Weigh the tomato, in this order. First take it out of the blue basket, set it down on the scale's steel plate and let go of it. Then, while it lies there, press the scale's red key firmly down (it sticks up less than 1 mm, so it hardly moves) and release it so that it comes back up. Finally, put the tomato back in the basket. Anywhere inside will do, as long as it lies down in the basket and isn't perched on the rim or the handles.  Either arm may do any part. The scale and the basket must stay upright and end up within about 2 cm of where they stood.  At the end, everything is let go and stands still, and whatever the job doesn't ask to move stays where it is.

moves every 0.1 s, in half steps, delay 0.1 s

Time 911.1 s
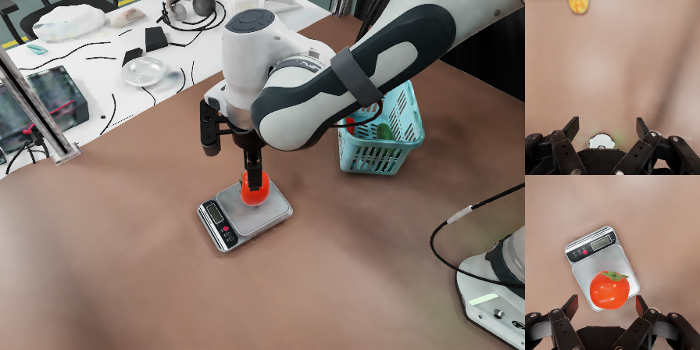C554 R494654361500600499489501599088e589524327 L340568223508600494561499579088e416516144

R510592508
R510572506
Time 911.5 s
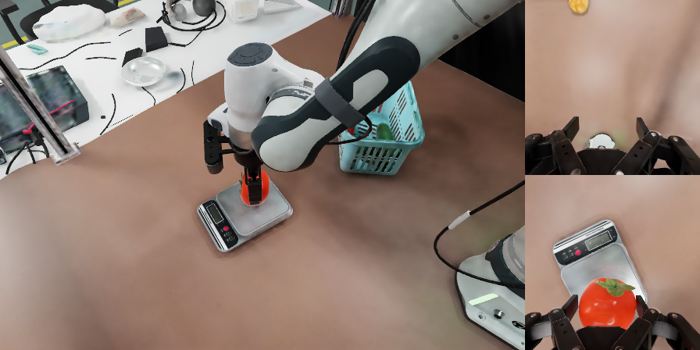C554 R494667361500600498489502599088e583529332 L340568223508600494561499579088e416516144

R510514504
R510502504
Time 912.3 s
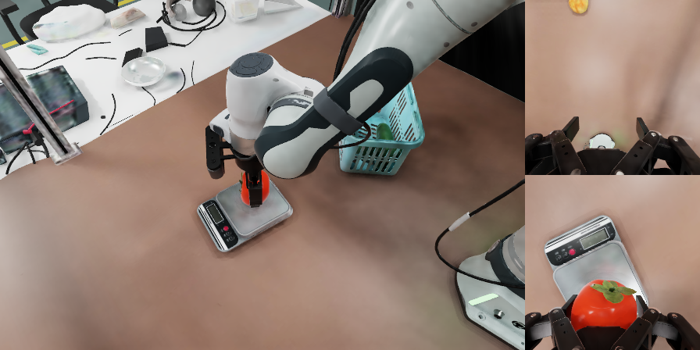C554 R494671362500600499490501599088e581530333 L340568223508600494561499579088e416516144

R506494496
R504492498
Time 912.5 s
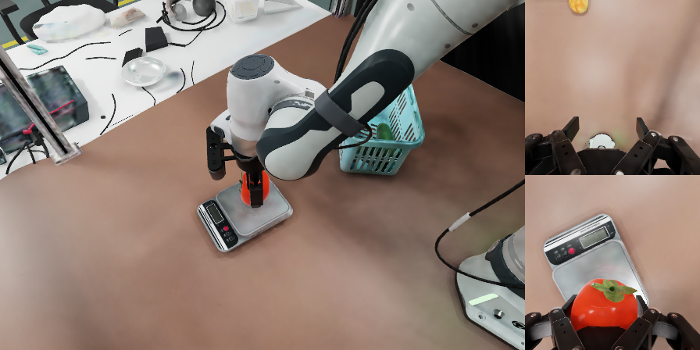C554 R495671362501600500490500599088e581530333 L340568223508600494561499579088e416516144

R502494500
hold
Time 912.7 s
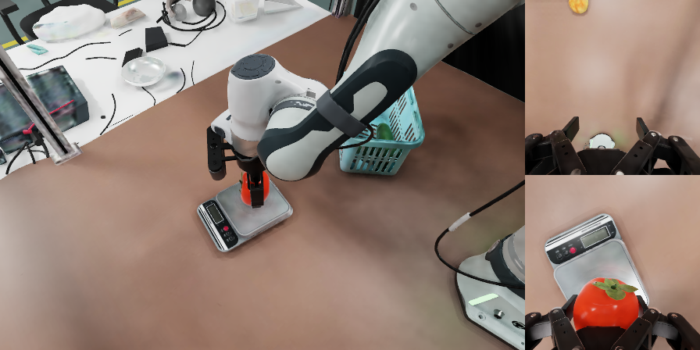C554 R495670362501600500490500599088e582530332 L340568223508600494561499579088e416516144

hold
hold
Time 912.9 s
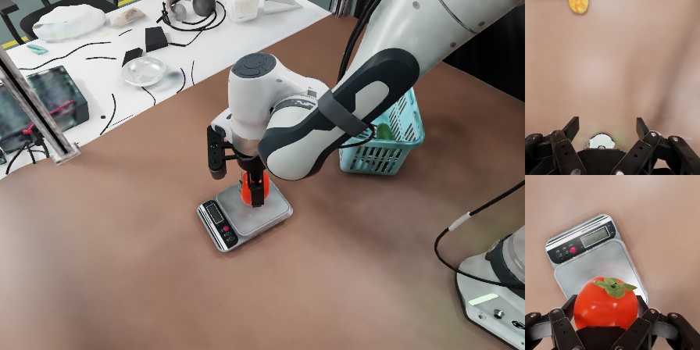C554 R495670362500600501490499599088e582529332 L340568223508600494561499579088e416516144

hold
hold
R498502500498500500460
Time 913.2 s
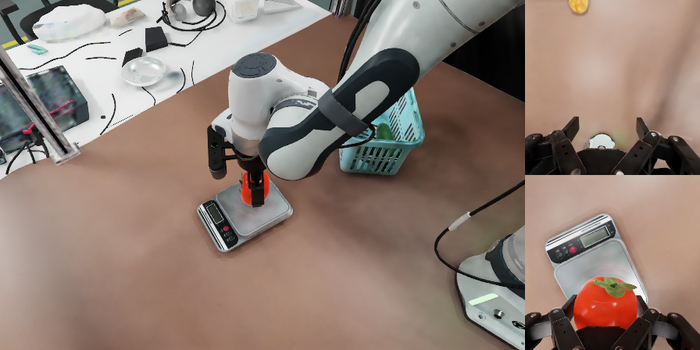C554 R495670362500600501490499599088e582529332 L340568223508600494561499579088e416516144

R498502500498500500460
R500502500498500500460
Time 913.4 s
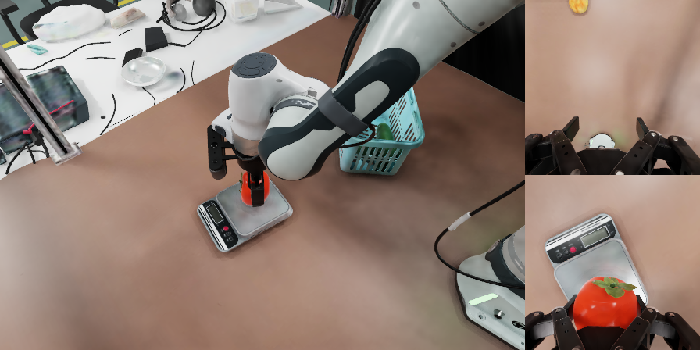C554 R495670362500600501490499599084e582529332 L340568223508600494561499579088e416516144

R500504498498500500460
R500504498498500500460
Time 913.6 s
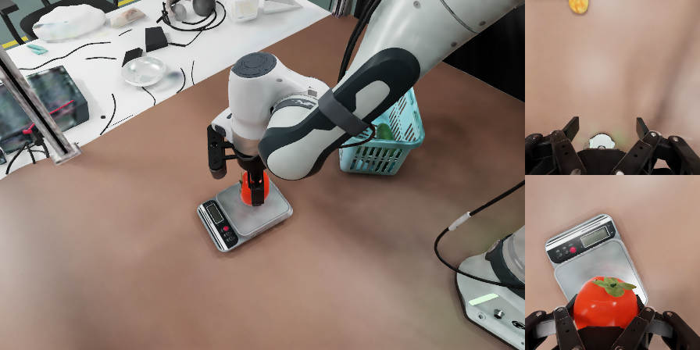C554 R495669362500600501490499599081e582529332 L340568223508600494561499579088e416516144

R500504498498500500460
R500504498
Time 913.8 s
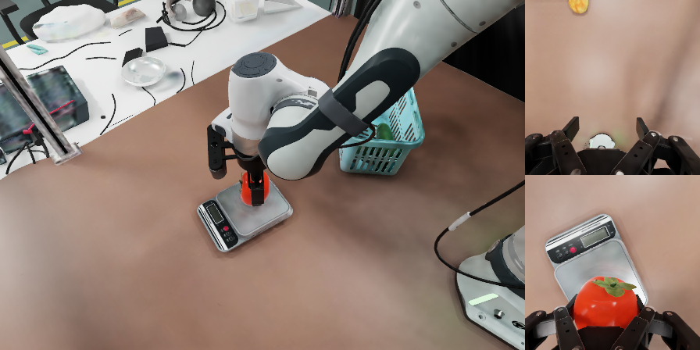C554 R495669362500600501490499599081e582529332 L340568223508600494561499579088e416516144

R500504498
R500504498
R500504498
R500480498
R500458498
R500410498498504500490
R498366500
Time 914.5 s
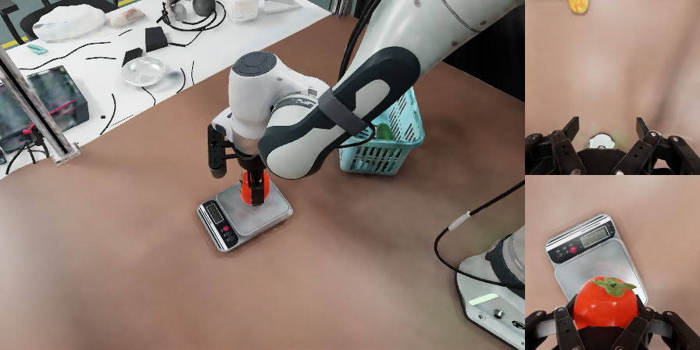C554 R495669362500600500491500600081e583529332 L340568223508600494561499579088e416516144

R506324506500506500490
R516300511500508500490
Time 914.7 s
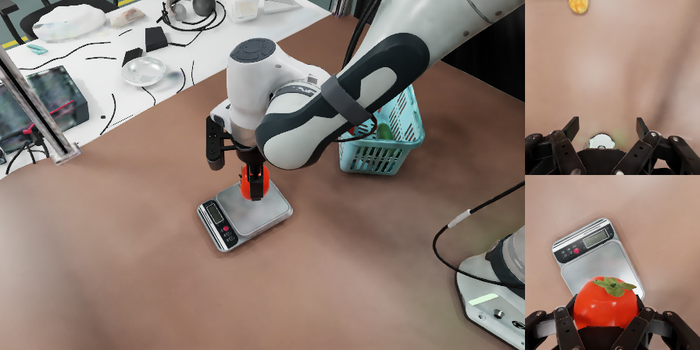C554 R495661362501600499493501600081e586526329 L340568223508600494561499579088e416516144

R554318535500510502490
R590346556500510502490
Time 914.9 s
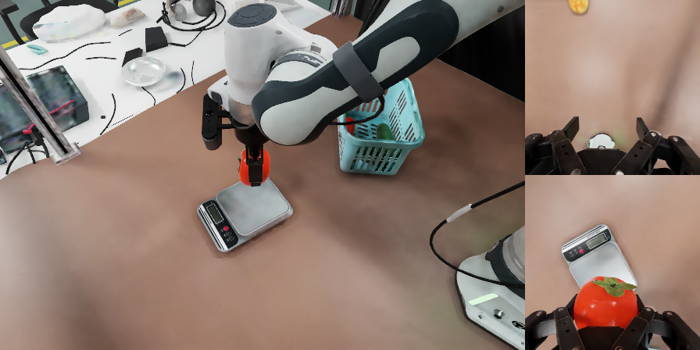C554 R496648364501600500496501600081e592522326 L340568223508600494561499579088e416516144

R625394580500510500490
R648434593500510500490
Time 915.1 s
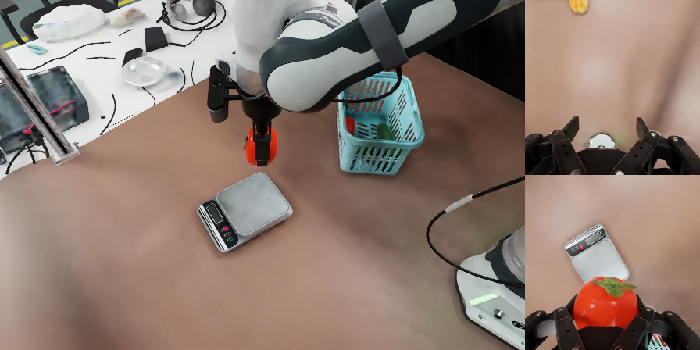C554 R501636368500600500499500600081e599519322 L340568223508600494561499579088e416516144

R660468595500508500490
R660486593500508500490
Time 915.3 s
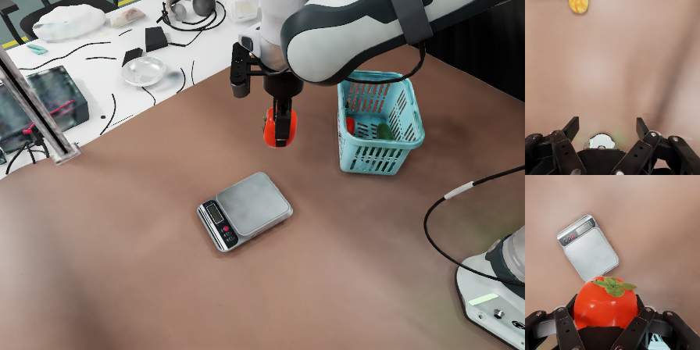C554 R512632377501600500502500600081e605517320 L340568223508600494561499579088e416516144

R658494589500506502490
R652496589500506502490
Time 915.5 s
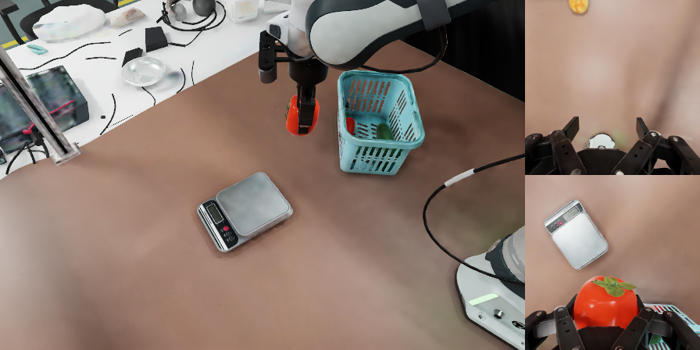C554 R524632385502600499505501600081e610516318 L340568223508600494561499579088e416516144

R648496591502506504490
R644494593504506506490
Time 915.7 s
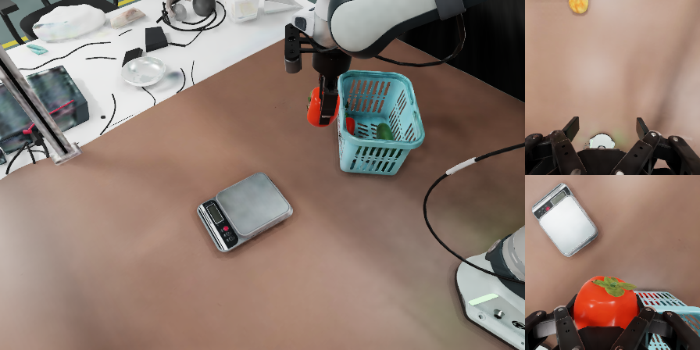C554 R536633393503600498508501600081e613516318 L340568223508600494561499579088e416516144

R642496597504506506490
R642496599504506504490
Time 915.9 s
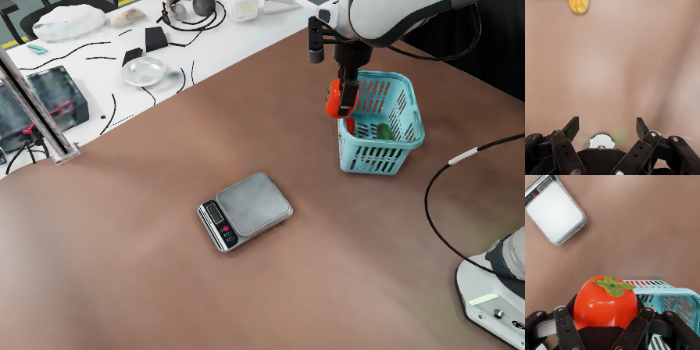C554 R548634401502600498511502599081e615516318 L340568223508600494561499579088e416516144

R632496592506506504490
R620496590506504502490
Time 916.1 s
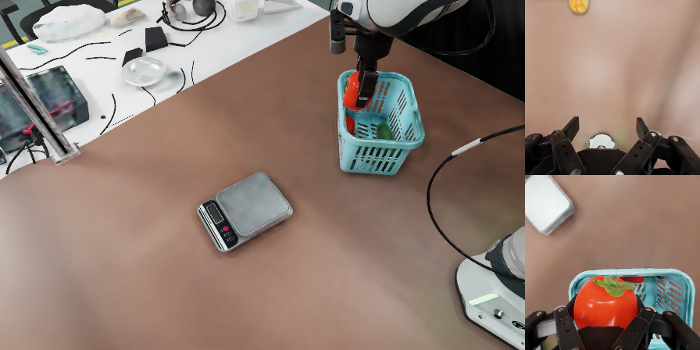C554 R559634408501600497514503599081e617515319 L340568223508600494561499579088e416516144

R593496570506502502490
R569496557
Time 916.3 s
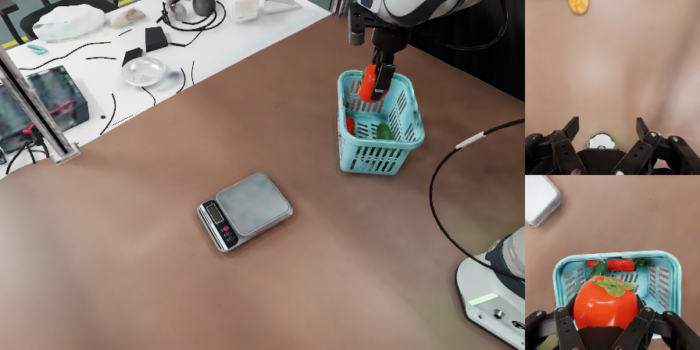C554 R566634413500600497516503599081e618516319 L340568223508600494561499579088e416516144

R536496540
R513496527506496498490
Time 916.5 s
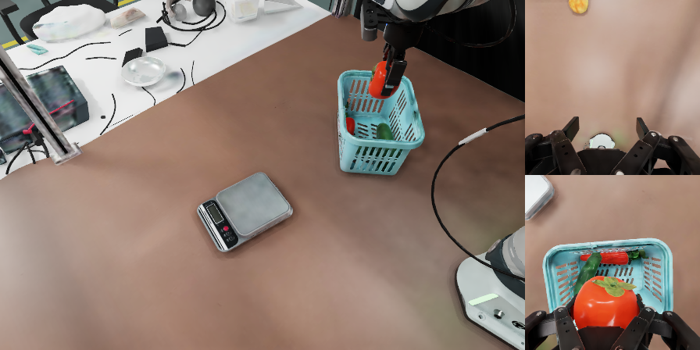C554 R574635417500600498517502598081e619516320 L340568223508600494561499579088e416516144

R501494520504496498490
R497492518504496498490
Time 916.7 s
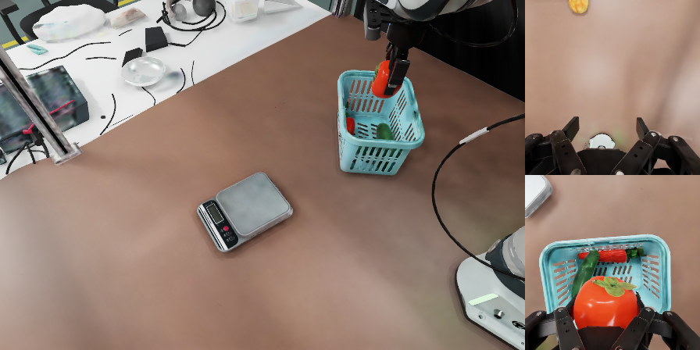C554 R575635418499600498517502598081e619516320 L340568223508600494561499579088e416516144

R497492518504496498490
R497490518506496498490
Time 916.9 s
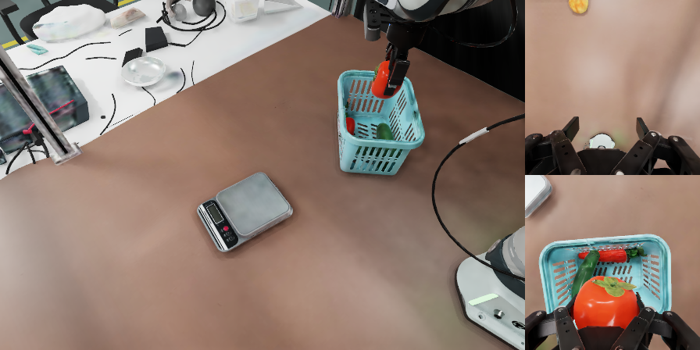C554 R575635418500600498517502598081e619516321 L340568223508600494561499579088e416516144

R497492518504496498490
R499494512
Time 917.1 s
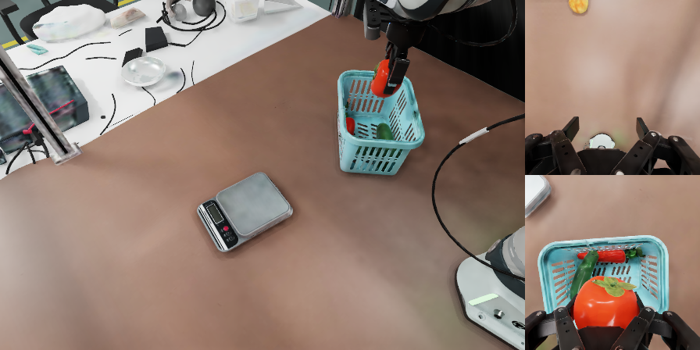C554 R575634419500600499517501599081e619516321 L340568223508600494561499579088e416516144

R500498508
R500500504
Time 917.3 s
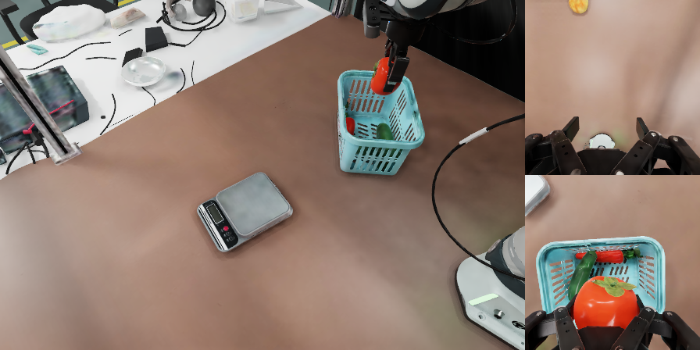C554 R575634420500600500516500599081e619516321 L340568223508600494561499579088e416516144

hold
hold
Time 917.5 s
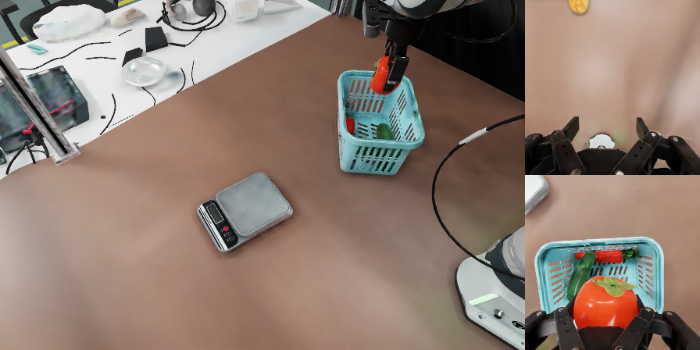C554 R575634420500600500516500599081e619516321 L340568223508600494561499579088e416516144

hold
hold
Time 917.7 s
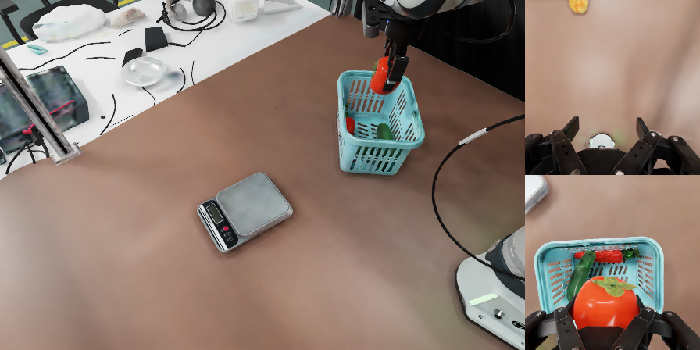C554 R575634420500600500515500599081e619516321 L340568223508600494561499579088e416516144

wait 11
R500522498
R500546498
R500594498
R498636498
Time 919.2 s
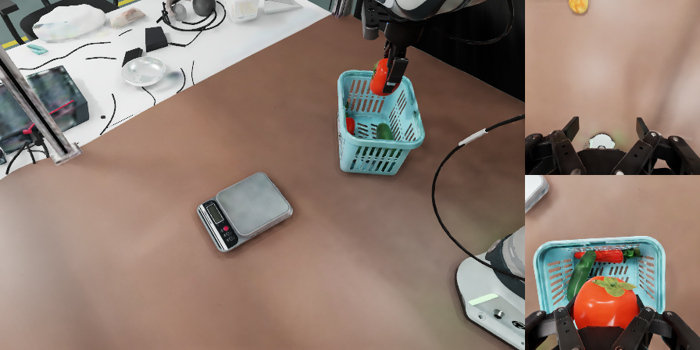C554 R575636420501600499515501599081e618516323 L340568223508600494561499579088e416516144

R498666498
R498680498
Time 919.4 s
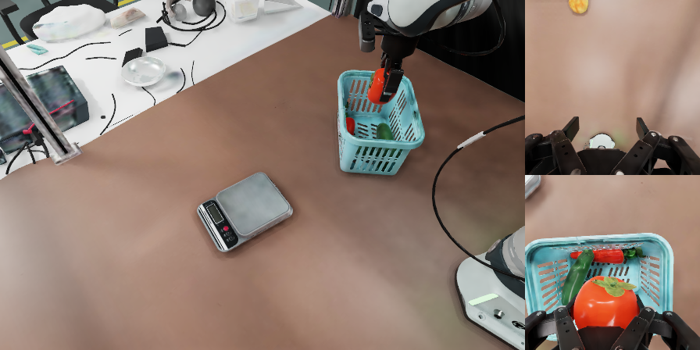C554 R576645420502600499515500599081e615517327 L340568223508600494561499579088e416516144

R496660498
R496636500
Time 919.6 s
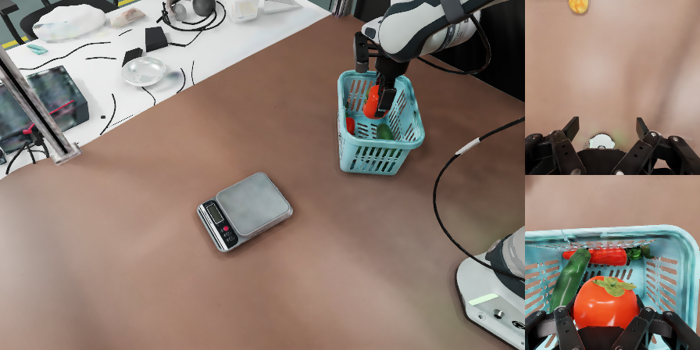C554 R576655420502600499515500599081e612519332 L340568223508600494561499579088e416516144

R494604502
R492582502502502506490
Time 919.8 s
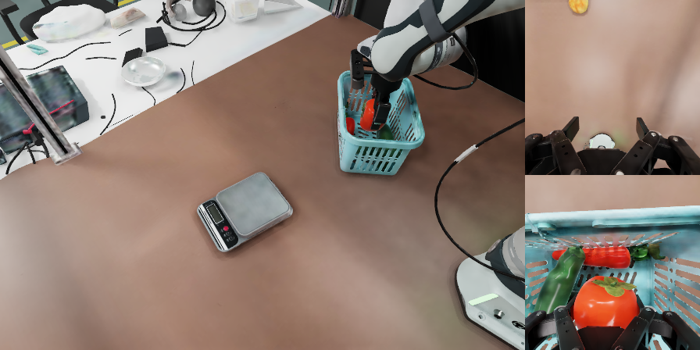C554 R576668420503600499515501599081e607522340 L340568223508600494561499579088e416516144

R488558501502502506490
R488544501502502506490
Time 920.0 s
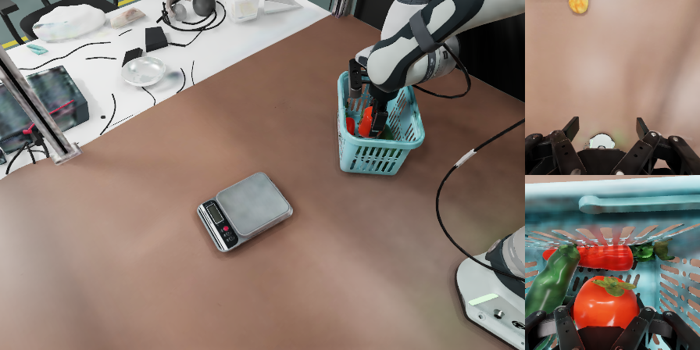C554 R577673420503600499515501599081e605524343 L340568223508600494561499579088e416516144

R488528501502502506490
R490518502502502506490
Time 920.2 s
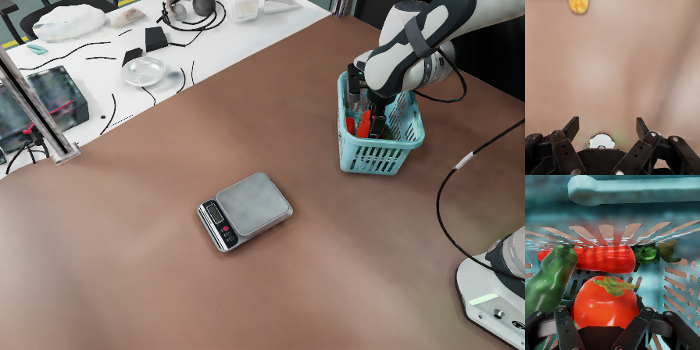C554 R576677420503600499514501599081e603526345 L340568223508600494561499579088e416516144

R492512502502504506490
R492508502502504506490
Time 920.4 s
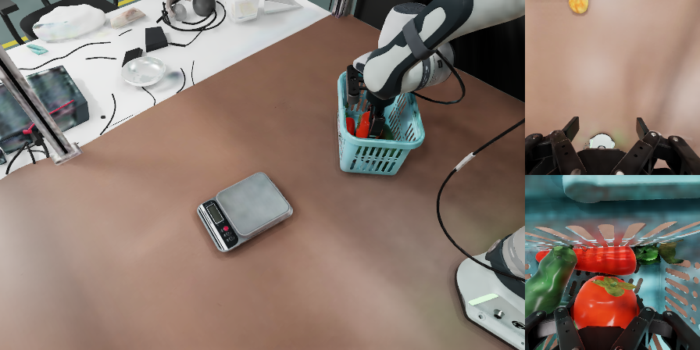C554 R576677420503600499514501599081e603526346 L340568223508600494561499579088e416516144

R492508502502504504490
R492508502
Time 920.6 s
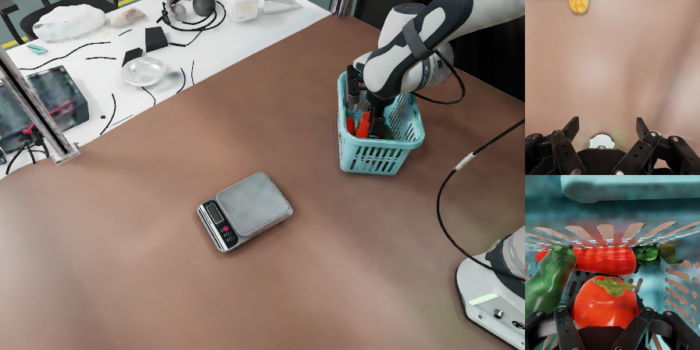C554 R576677420502600499514500599081e603526346 L340568223508600494561499579088e416516144

R494508500
R498506500
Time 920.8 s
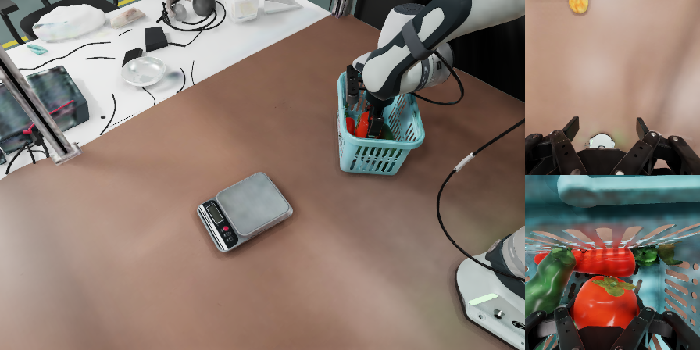C554 R576678420502600500515500599081e603526346 L340568223508600494561499579088e416516144

hold
hold
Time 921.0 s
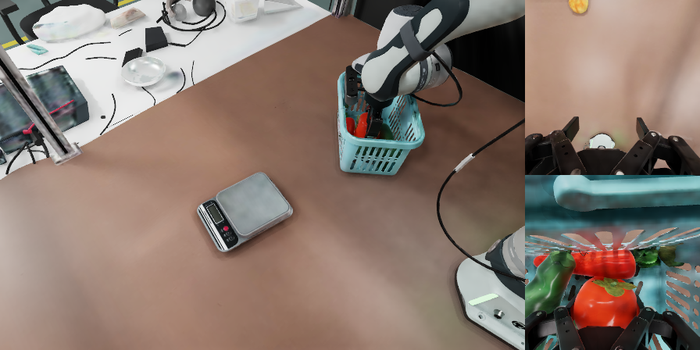C554 R575678420501600500516500599081e602527346 L340568223508600494561499579088e416516144

hold
hold
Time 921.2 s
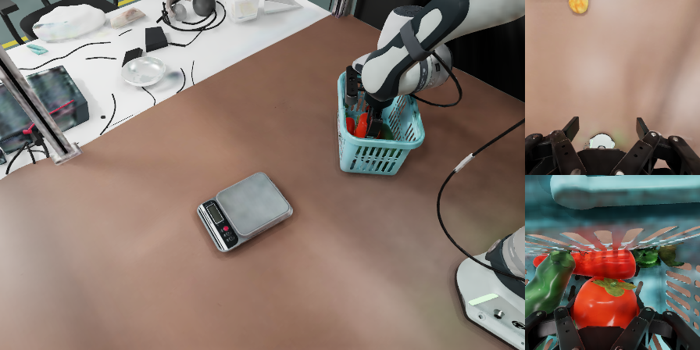C554 R575679420501600500516500599081e602527347 L340568223508600494561499579088e416516144

hold
R504498500500500500514
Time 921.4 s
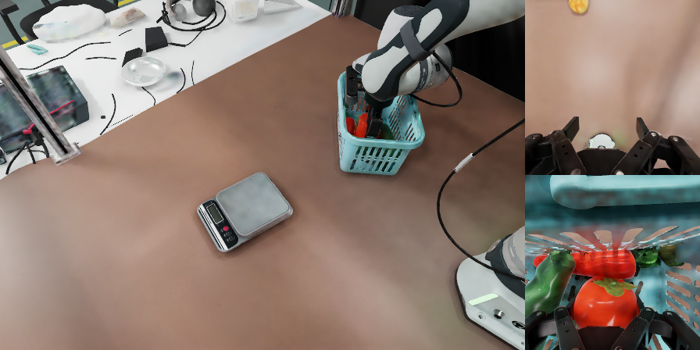C554 R575679420501600500516500599081e602527347 L340568223508600494561499579088e416516144

R504498500500500500507
R504498500500500500507
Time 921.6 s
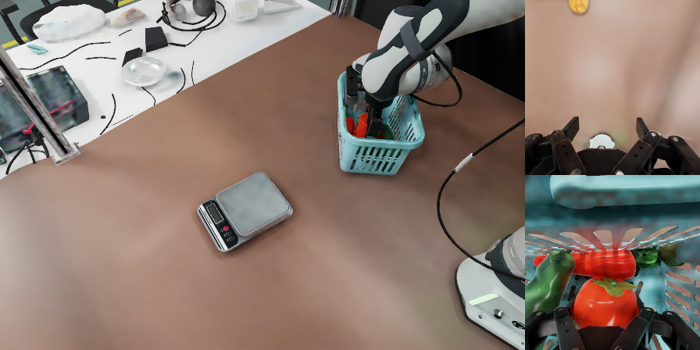C554 R575679420501600500516500599083e603527347 L340568223508600494561499579088e416516144

hold
hold
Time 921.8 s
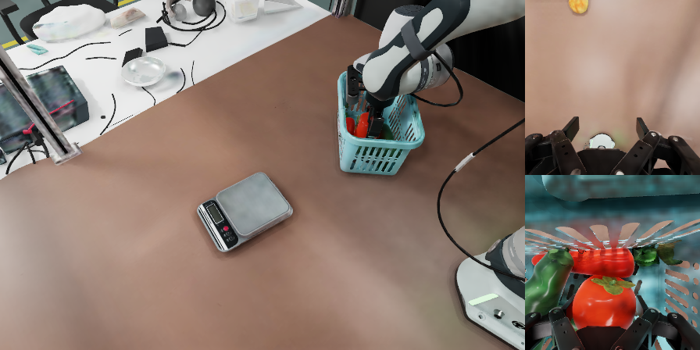C554 R576679420500600500516500599088e603527347 L340568223508600494561499579088e416516144

R496500496
R494500496
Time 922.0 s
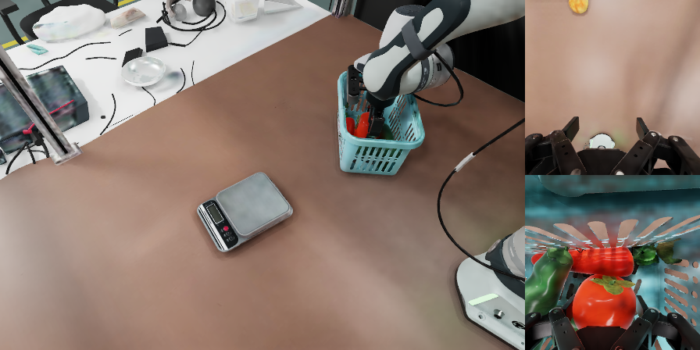C554 R576679421500600500516500599088e603527347 L340568223508600494561499579088e416516144

R494500496
R496500496
R498500496
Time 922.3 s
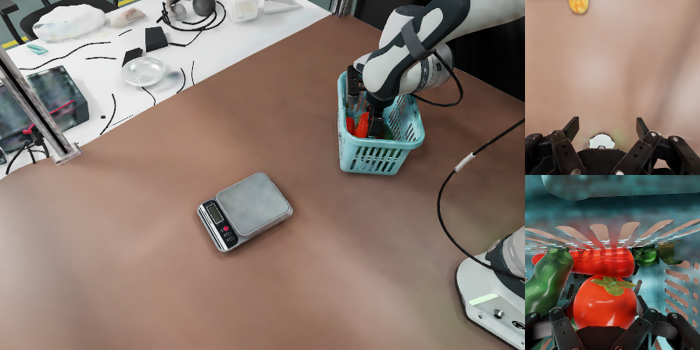C554 R576679420500600500516500599088e603527347 L340568223508600494561499579088e416516144

hold
R498478498
R498456498
R500412498
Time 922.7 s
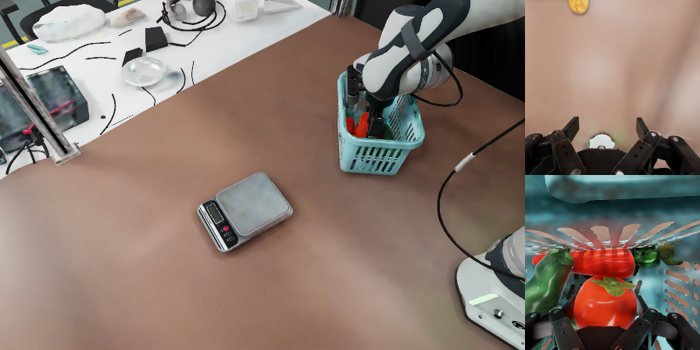C554 R575678420500600500516500599088e603526346 L340568223508600494561499579088e416516144

R502376494
R506340494
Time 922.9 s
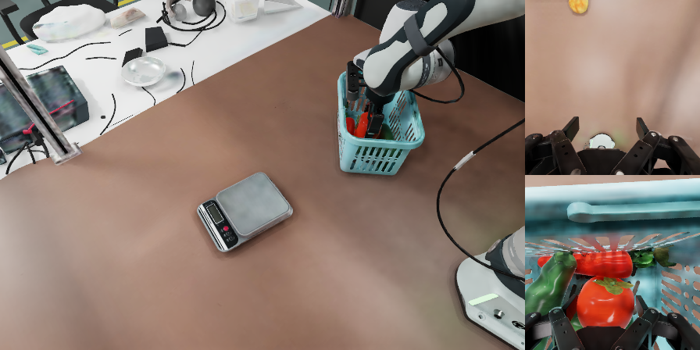C554 R574674421499600500515500599088e605525344 L340568223508600494561499579088e416516144

R510318494
R512322495
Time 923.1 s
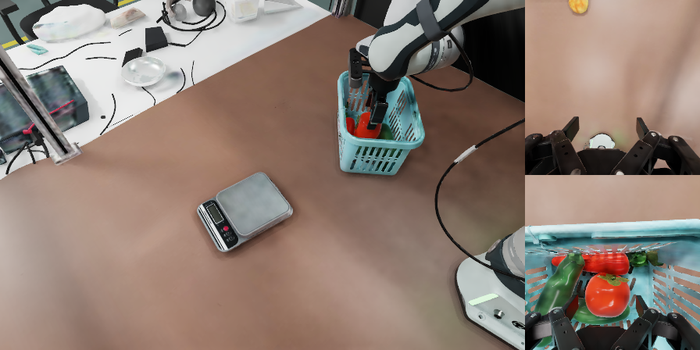C554 R574663421499600500514501599088e609521337 L340568223508600494561499579088e416516144

R514334495
R514370495500504496500
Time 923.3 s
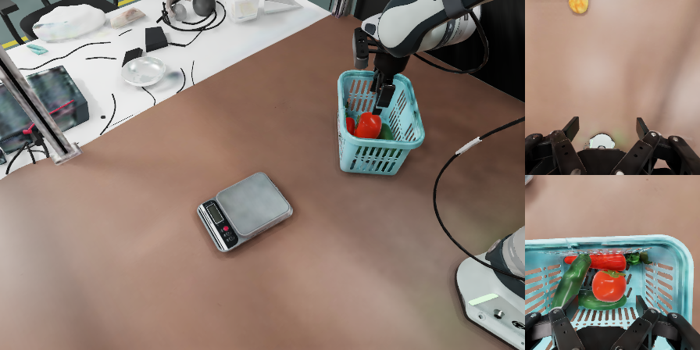C554 R573653421498600500514501599088e612518331 L340568223508600494561499579088e416516144

R516402497500504494500
R516444499498504492500
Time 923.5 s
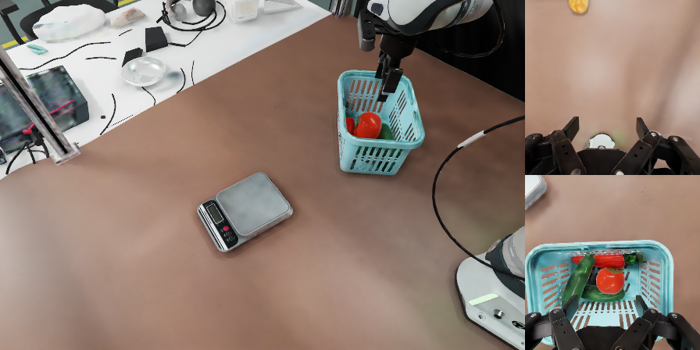C554 R573642420497600500514500599088e617516324 L340568223508600494561499579088e416516144

R516472503498504492500
R514490505498506492500
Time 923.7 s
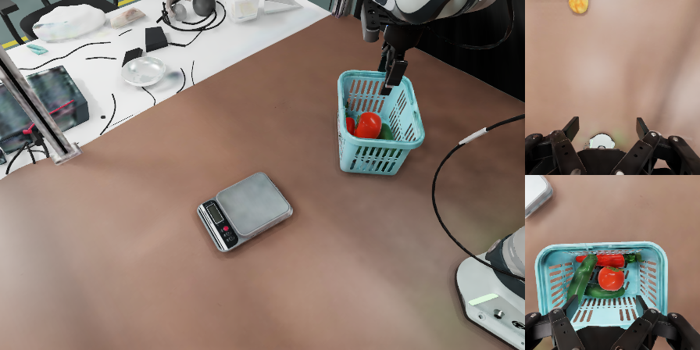C554 R573636419497600500513500599088e619516321 L340568223508600494561499579088e416516144

R514494507498506492500
R514494507498506492500
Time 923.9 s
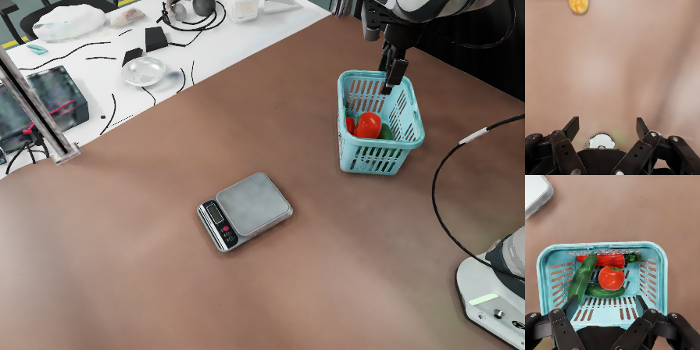C554 R573635419497600500513500599088e619516321 L340568223508600494561499579088e416516144

R514494507498504492500
R510494508500504494500
